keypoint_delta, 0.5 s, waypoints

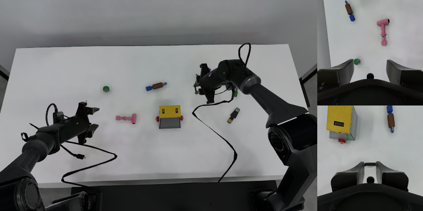R 136 785 389, -31 93 18, -15 -24 96, 20. L -250 784 274, 31 78 55, -11 60 -79, 58. Camera 954, -2 93 38, 100 2 0

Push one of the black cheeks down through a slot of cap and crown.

R465475475462483487472498450 L500500500500502497501497504
